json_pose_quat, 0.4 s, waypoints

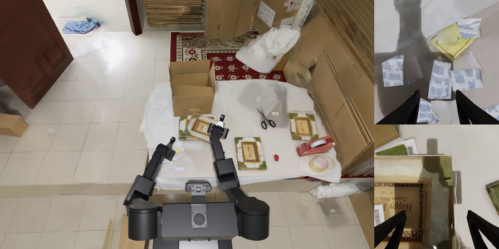R 617 -180 107, 52 -19 -84, -38 -92 -3, 80. L 480 150 34, 26 -15 -96, -49 -87 0, 46. Camera -151 50 1344, 55 -1 -83, -2 -100 0
{"right": {"position": [0.617, -0.180, 0.107], "rotation": [0.044, 0.939, -0.191, 0.284], "gripper": 0.080}, "left": {"position": [0.480, 0.150, 0.034], "rotation": [0.040, 0.957, -0.250, 0.144], "gripper": 0.046}}

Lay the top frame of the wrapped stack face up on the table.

{"right": {"position": [0.613, -0.177, 0.086], "rotation": [0.040, 0.940, -0.193, 0.278]}, "left": {"position": [0.473, 0.150, 0.018], "rotation": [0.036, 0.957, -0.256, 0.133]}}
